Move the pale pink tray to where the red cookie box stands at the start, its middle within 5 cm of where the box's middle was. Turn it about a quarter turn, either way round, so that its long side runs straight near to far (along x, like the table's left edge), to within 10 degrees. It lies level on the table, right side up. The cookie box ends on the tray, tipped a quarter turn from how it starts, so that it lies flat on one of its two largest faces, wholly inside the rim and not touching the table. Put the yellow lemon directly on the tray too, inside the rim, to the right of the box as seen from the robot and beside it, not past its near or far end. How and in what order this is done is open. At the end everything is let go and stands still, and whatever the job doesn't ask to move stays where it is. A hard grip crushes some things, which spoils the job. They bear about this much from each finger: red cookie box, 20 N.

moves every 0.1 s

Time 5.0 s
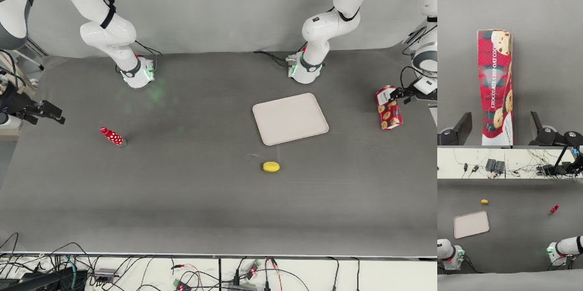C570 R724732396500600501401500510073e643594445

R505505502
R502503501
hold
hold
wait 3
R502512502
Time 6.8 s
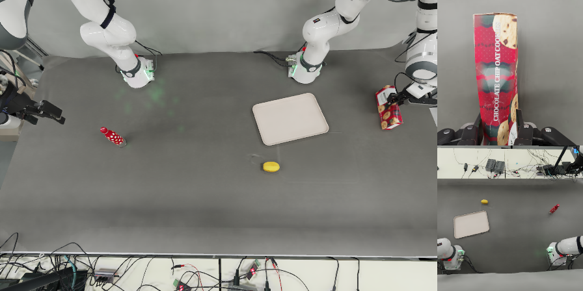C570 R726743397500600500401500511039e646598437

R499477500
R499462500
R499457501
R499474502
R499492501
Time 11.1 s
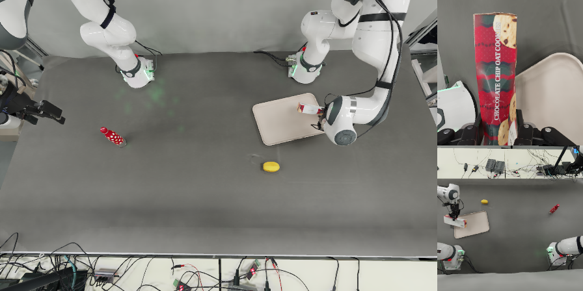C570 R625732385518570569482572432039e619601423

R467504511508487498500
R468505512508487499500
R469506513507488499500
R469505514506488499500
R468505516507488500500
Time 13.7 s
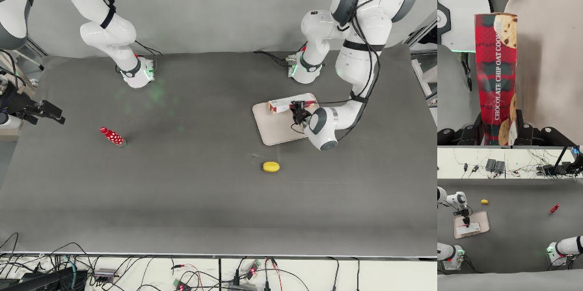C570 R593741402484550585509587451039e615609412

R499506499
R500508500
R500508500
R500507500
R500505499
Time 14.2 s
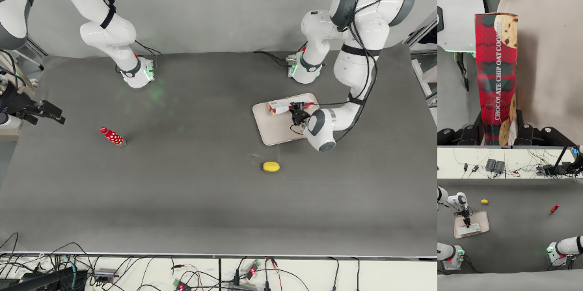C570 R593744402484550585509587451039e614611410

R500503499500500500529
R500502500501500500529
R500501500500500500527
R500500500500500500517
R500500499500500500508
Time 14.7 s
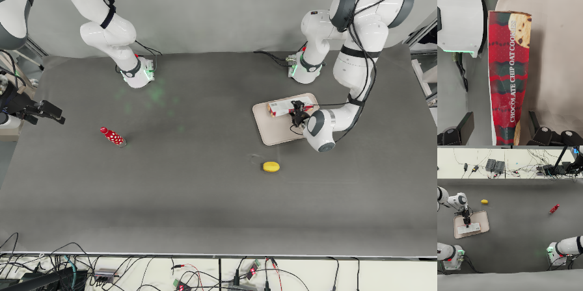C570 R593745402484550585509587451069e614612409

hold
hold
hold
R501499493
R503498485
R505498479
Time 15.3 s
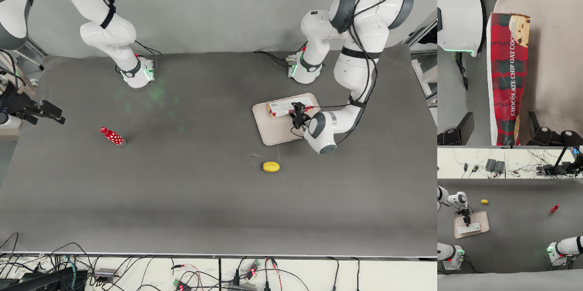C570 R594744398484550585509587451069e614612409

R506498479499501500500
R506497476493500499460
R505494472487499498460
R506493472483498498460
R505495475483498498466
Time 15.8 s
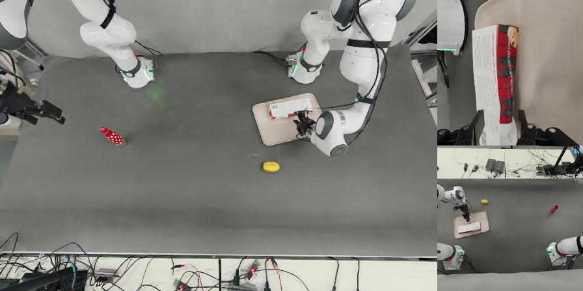C570 R596742383483566574512575435041e615609413

R505501475483498497475
R505503473483498497486
R505504471483499497500
R506505471483499497500
R504504484491499498500
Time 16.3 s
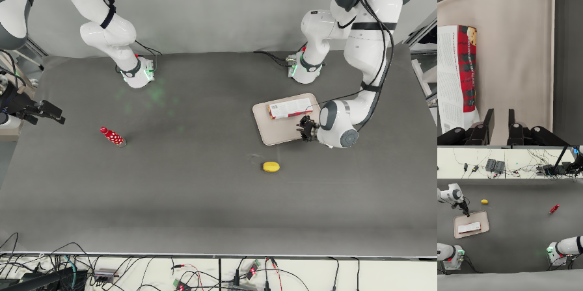C570 R598744369485585551517553417021e616603421

R503505487493499499500
R503506482492499499500
R503506479490499499500
R501503492495500499500
R501503494496500500500
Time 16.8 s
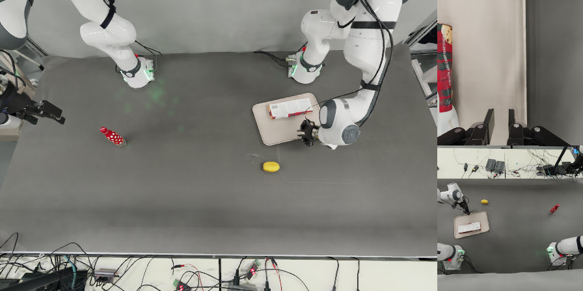C570 R599746362485590540519542411021e616602421

R502503492496500500500
R503505491496499500500
R502504493497499499500
R501504493497500499500
R500504493497500499500
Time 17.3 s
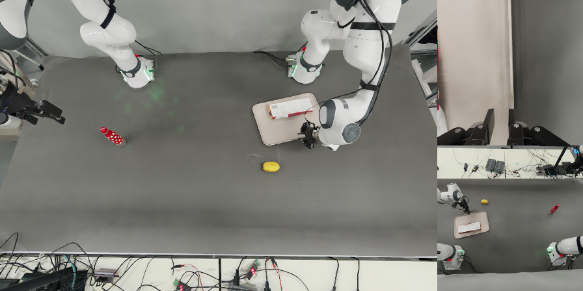C570 R599748357486593534520537409021e616602421

R501504493497500500500
R502503494
R501502497
hold
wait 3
R499506502
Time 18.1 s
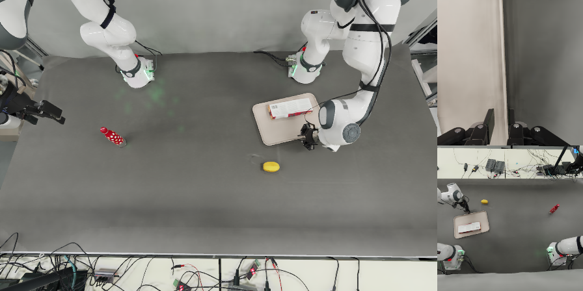C570 R600749356486593533520535408021e616603420

R499510503
R499512503
R499508502
R499506502
R499507502
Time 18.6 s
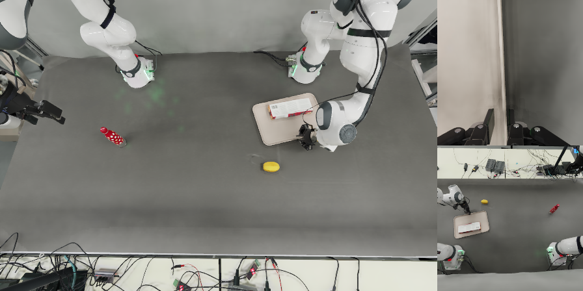C570 R599753357486593533520535409021e615604418

R500508502
R499506502
R499503501
R499502501
R500502501499500499479
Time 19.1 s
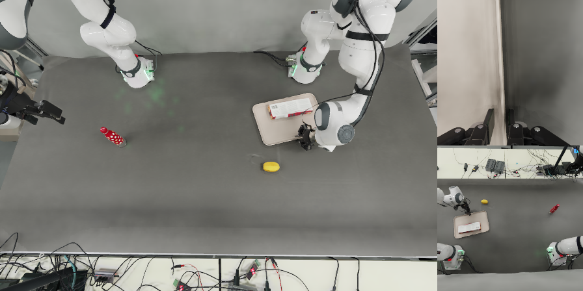C570 R599755358486593533520535408020e615605417

R500502501499500499479
R500500500500500500482
R501499500500500500492
R501499500500500500492
R501500500500500500492
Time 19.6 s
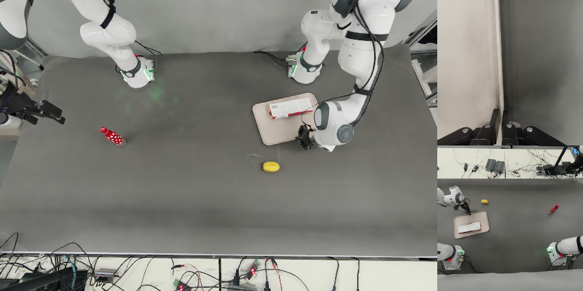C570 R599756358486594532520535408008e615605417

hold
R506494497500503500492
R511489494500506500492
R522488489500513500492
R528492487500517500493
R532498488501518499493
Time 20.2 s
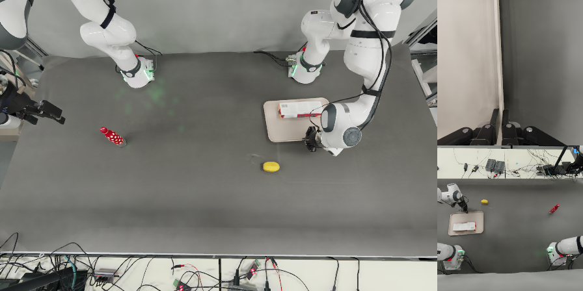C570 R608752353492594534501534406008e616605417

R531500490501518499493
R531500494501519500493
R531499496500519500493
R532499500500519500493
R531500501500519499493
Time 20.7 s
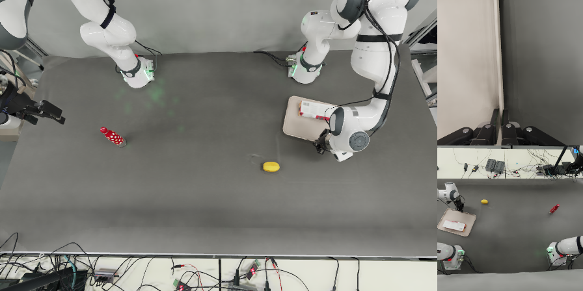C570 R624752351505594535468534412007e619606415

R532500506500519499493
R533499508500519500493
R533498512500518500493
R533498513500517500493
R531499516500517500493
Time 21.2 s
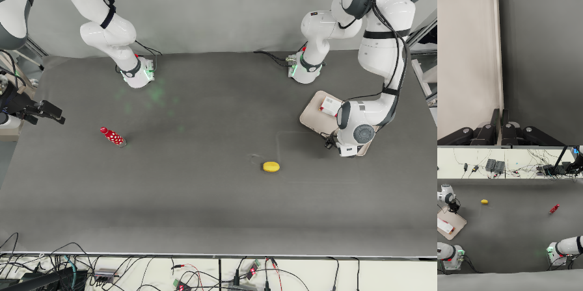C570 R641752356516594531440534427007e622604418

R531499517500516500494
R530499518499515499494
R530499518499515499494
R529499520500515500494
R529498520500514500494
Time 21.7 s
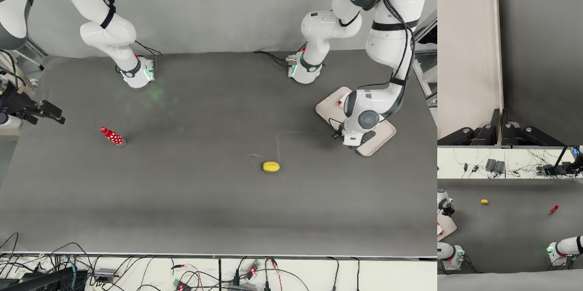C570 R657752366524594526422534447006e626600425

R529498520499513500494
R527499521499513500494
R528499522500512500494
R528499521500512499494
R528498521500512499494
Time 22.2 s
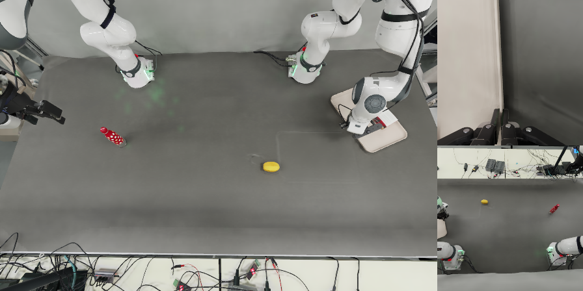C570 R671752377529594519412534467006e631597432

R527499521499512500494
R527499522499511500494
R528499522499511500494
R526499522500510499494
R524499519500509499494
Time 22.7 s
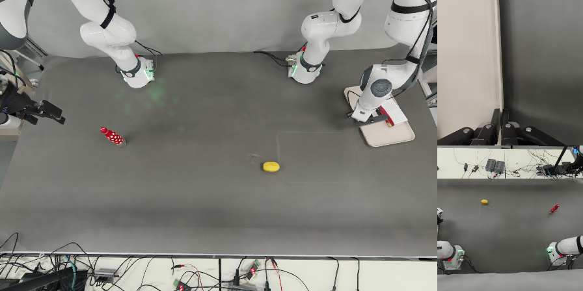C570 R684752388532594513407534485006e636595438

R517499513500506499494
R513500509499505500494
R512501509500504500494
R513502510500504500494
R512502508500503500494
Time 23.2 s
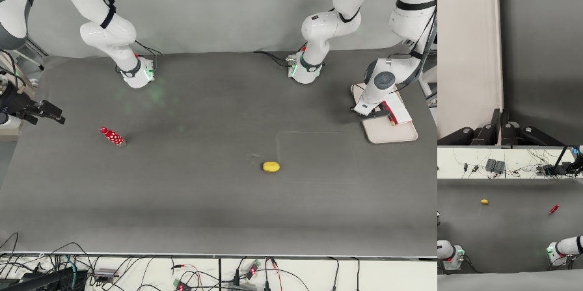C570 R691753394533594510406534493006e639595439

R509502505499503499494
R506501503
R505501502
R506502503500501500494
R508503504500502500495
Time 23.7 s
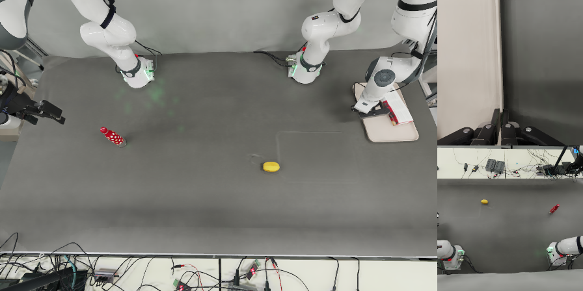C570 R693754396534594508406534496006e640595439

R509503505
R506501502500501499495
R504501500501501499515
R503501500500500500515
R503501499500500500515
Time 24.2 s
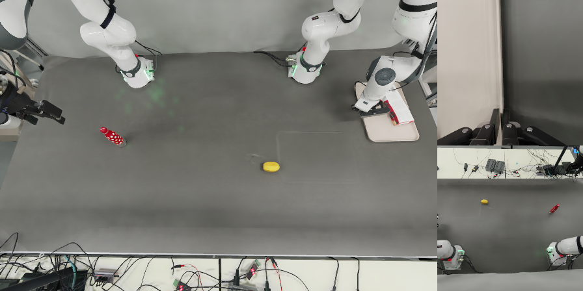C570 R694754397534594507406534498013e641596438

R502501499500500500513
hold
hold
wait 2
R496488499
R492477498
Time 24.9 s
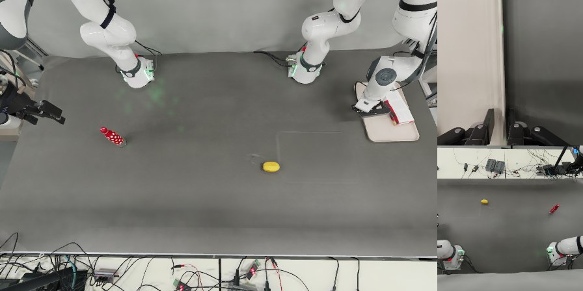C570 R694752396534594507406534498021e640595440

R482474491501504505500
R476481487501507510500
R473492480502509513540
R472495478502511513540
R471497478501511514540
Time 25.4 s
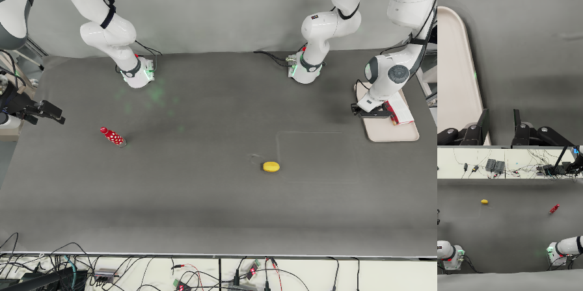C570 R681745387518598506402517514038e636592449

R472497480501511513540
R472497482501511512535
R470496481501510512526
R470497482501510508516
R471497483500510503507
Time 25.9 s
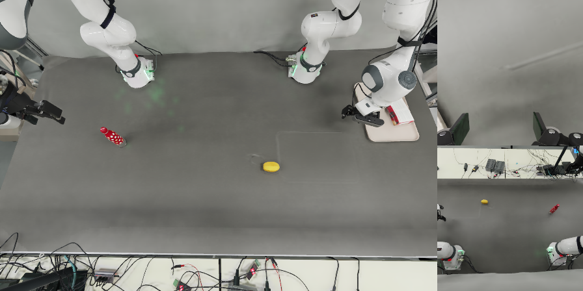C570 R666744377501600506406499533079e633592447

R470498485500510500500
R470497486499509500500
R471496486499509500500
R470496486499509500500
R469496486500510501500
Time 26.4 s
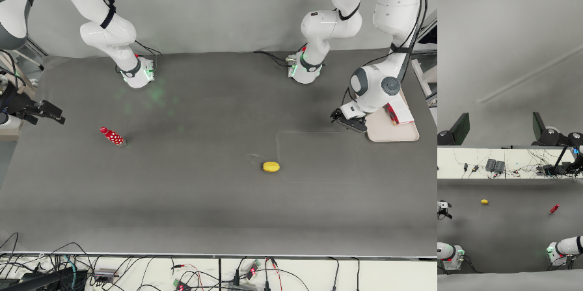C570 R649742370502600504413499550078e629592446

R470497485500510501500
R471497484500509501500
R471498484500509500500
R471497484500510500500
R471496484500510500500
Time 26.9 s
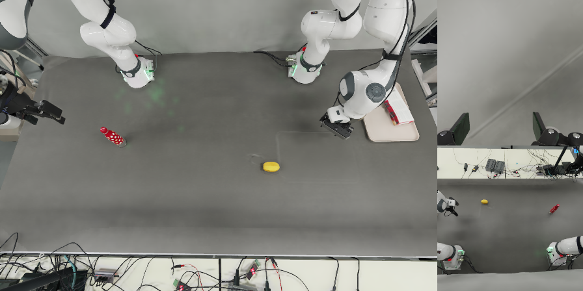C570 R633741362502600504424499565078e626592443

R472497484500509501500
R472497483500509501500
R472498482499510501500
R471497482499510500500
R472497483500509500500
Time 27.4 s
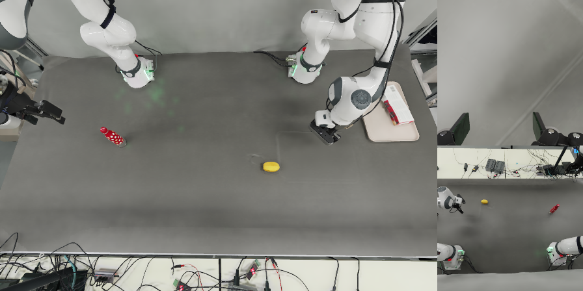C570 R618739353502600502437499577078e621594438

R472497482500509500500
R473497481500510501500
R472498482500510501500
R472497483500509501500
R472497482500509500500
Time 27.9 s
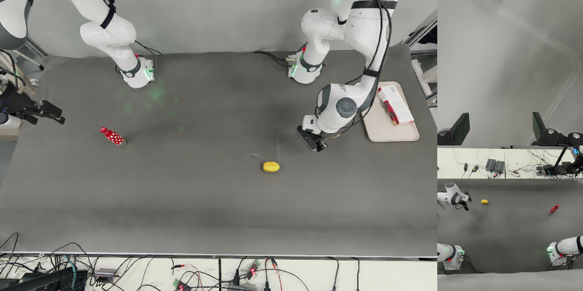C570 R602738344501600502452499587078e616596433

R472497482500510500500
R473497481500510500500
R473497481500509500500
R473496482500509500500
R473497481500510500500
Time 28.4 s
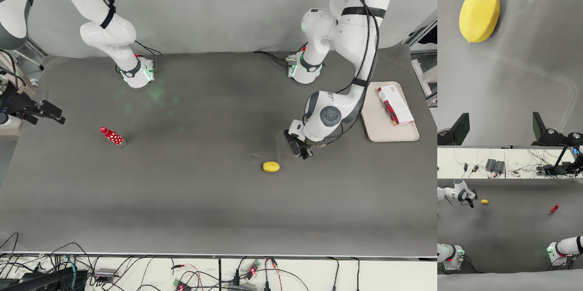C570 R587737335501600501468499595078e611600426

R473497481500510500500
R473498481499510500500
R473498481499510500500
R473501482500509500500
R474504481500509500500
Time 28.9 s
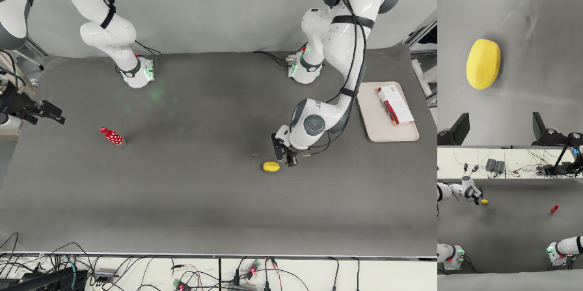C570 R571737326500600501486500599078e606605420

R477508482500509500500
R481509486500507500500
R487507488500505500500
R494502493499503500500
R495503495500503499500
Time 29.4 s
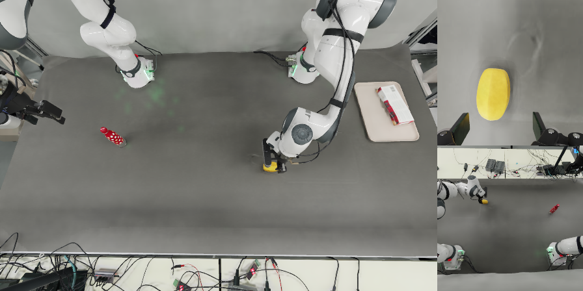C570 R563741321500600500496500600078e603611414

R495504495
R493505494500502500500
R496504494499502500500
R498502495499502500500
R497503495499502500500
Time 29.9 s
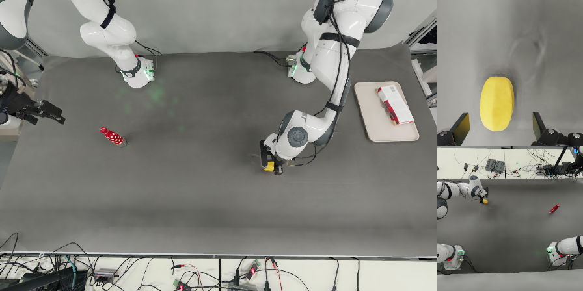C570 R560743319500600500499500600078e601613411

R496504495500502500500
R496503495500502500500
R498501496
R501499498
R503498499
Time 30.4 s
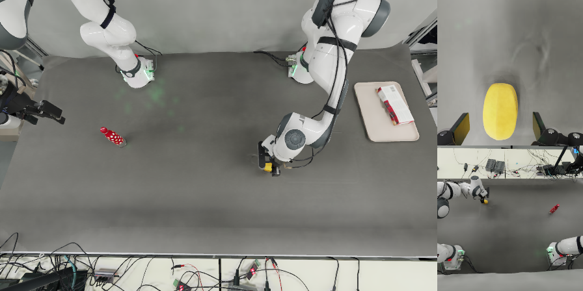C570 R558744318499600500501500600078e600615410

R502498499
R502498500
R502498500
R502499500
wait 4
R500508499
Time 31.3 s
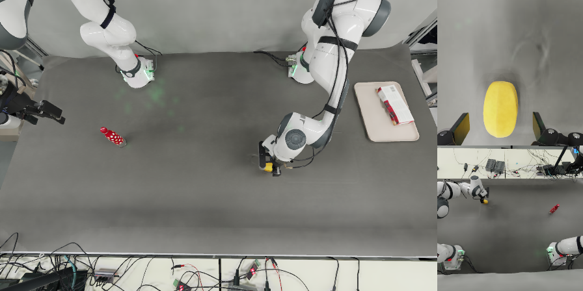C570 R558744318500600500501500600078e601615410

R501517498
R501524498500501500500
R500523498
R499514498
R499510498
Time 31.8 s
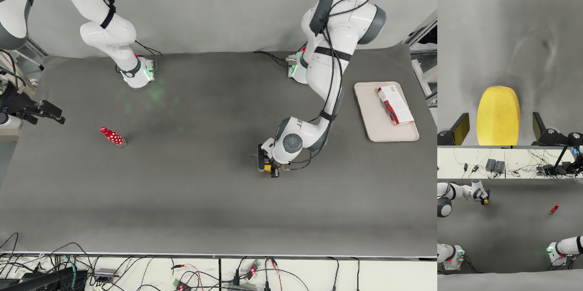C570 R559753318500600501502499600078e599619406

R500505498499500500460
R500503499499500500460
R500501500500500500460
R500500500500500500460
R500500500500500500470
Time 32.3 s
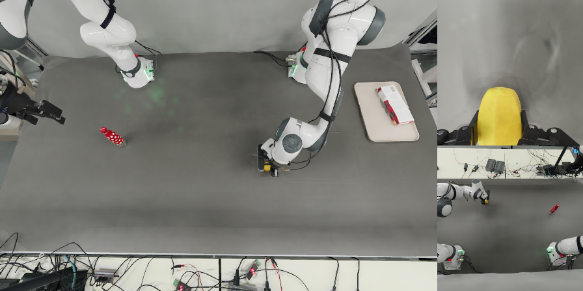C570 R559755317500600500503500600047e599619406

R500500500500500500477
R500491500500500500479
R500481500500500500479
R500468501501500500479
R501464501
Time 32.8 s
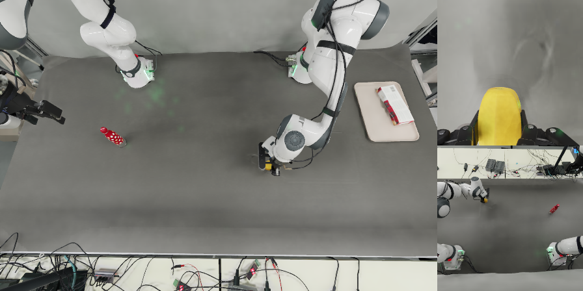C570 R559745317500600500503500600046e601616409

R500479501
R500495501
R499506501
R499503499
hold
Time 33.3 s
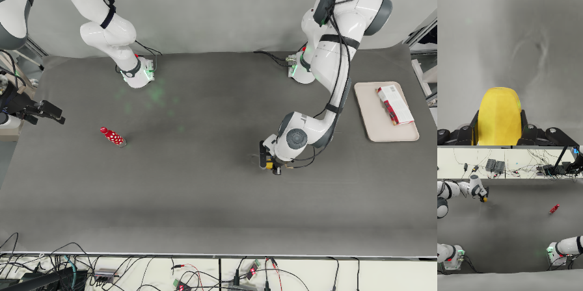C570 R559742317500600500503500600046e602614411

hold
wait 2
R513500507500496500490
R526500514500492500490
R530499515499492500490
R527499515499492500490
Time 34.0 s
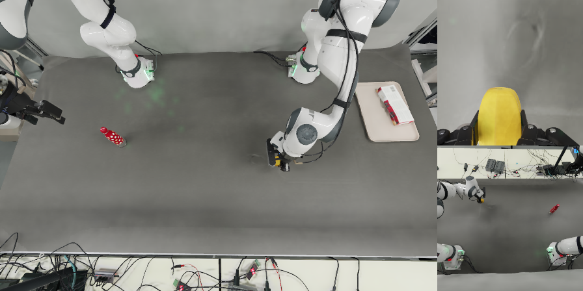C570 R568742322500600500492500600046e605610414

R526500516499491500490
R530501517500491500490
R532499517500491500490
R531499517500491500490
R529500517499491500490
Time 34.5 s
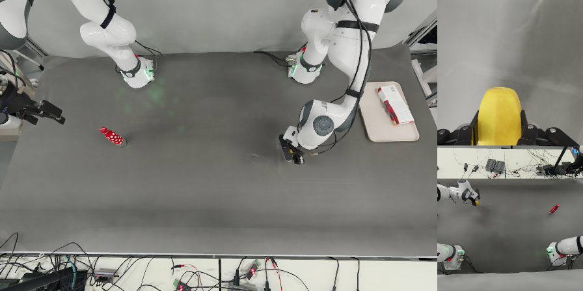C570 R584742330500600501476499597046e610604421

R530500518499491500490
R531500517499491500490
R530500517499491500490
R531500517500491500490
R530500517500491500490
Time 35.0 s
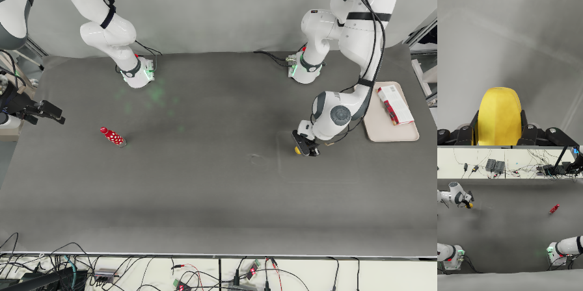C570 R600742339500600501460499591046e615599427

R530499516499491500490
R530499517499491500490
R530500518500491500490
R530500516500492500490
R530500516499491500490
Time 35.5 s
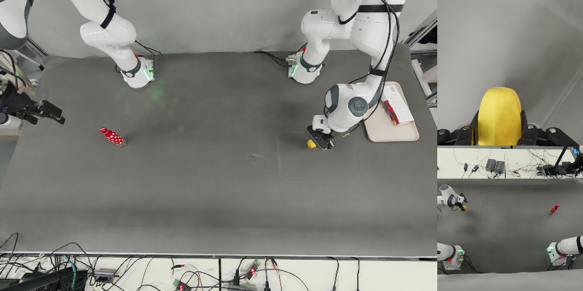C570 R617742347500600500445499583046e620596433

R530499517499491500490
R530499517500491500490
R530499516500491499490
R530500516500491499490
R530500517499492499490
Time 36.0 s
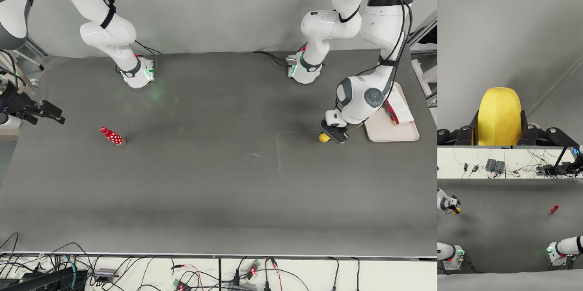C570 R632742356500600500431500573046e625594439

R532499517499492500490
R531499517499491500490
R530500516500491500490
R530500516500491500490
R531500516500491499490
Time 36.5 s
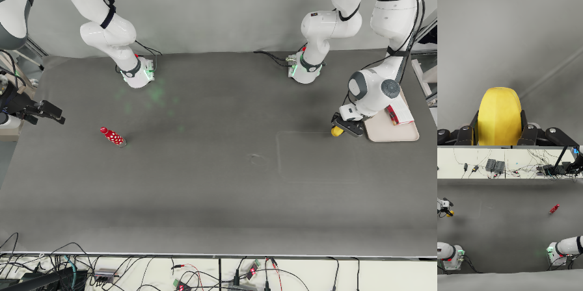C570 R649742364499600500420499560046e629592444

R531499517500492499490
R530499517500492499490
R531500516499491500490
R531500516499491500490
R530500517500491500490
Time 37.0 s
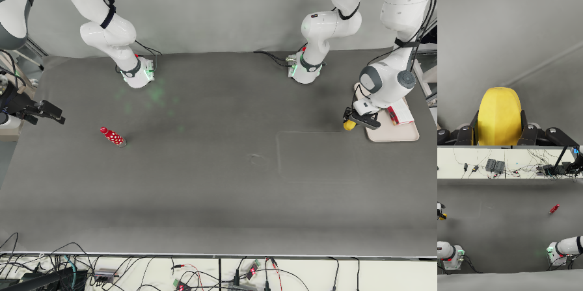C570 R665742373500600500411500546046e633592447

R529499516500491500490
R530499516500492500490
R531499517500492499490
R531499517500491499490
R531499516500491500490
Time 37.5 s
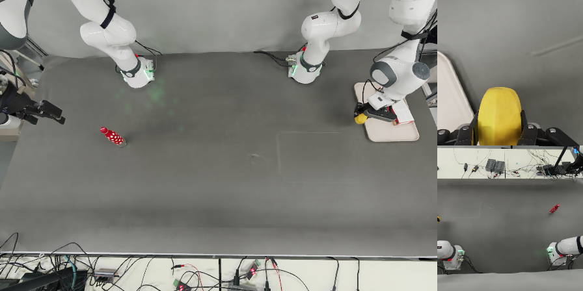C570 R681741381500600500405500530046e636592449

R531500515500491500490
R531501515500491500490
R530501515500492500490
R530500516500492500490
R529500515500492500490
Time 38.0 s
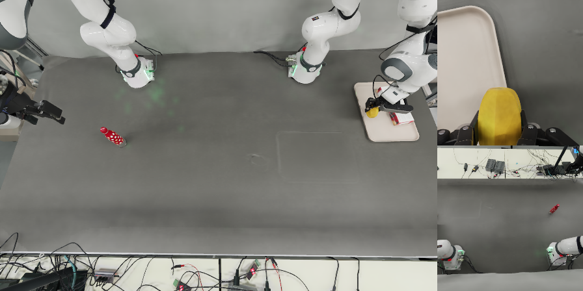C570 R697741390500600499401500514046e639592449

R518501509501495500490
R515501507501496500490
R515501507500495500490
R519500509500495500490
R513501507500497500490
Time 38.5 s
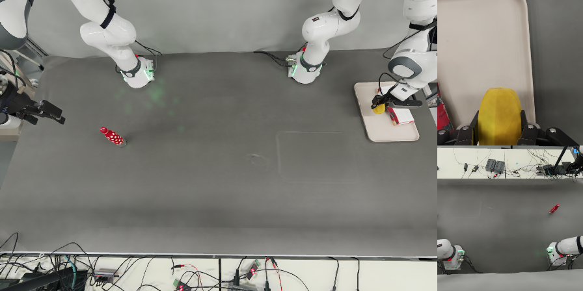C570 R706741394500600500400500505046e641593447

R510500503500498500490
R508501504500498500490
R509500505500498500490
R507501504500498500490
R507501503500498500490
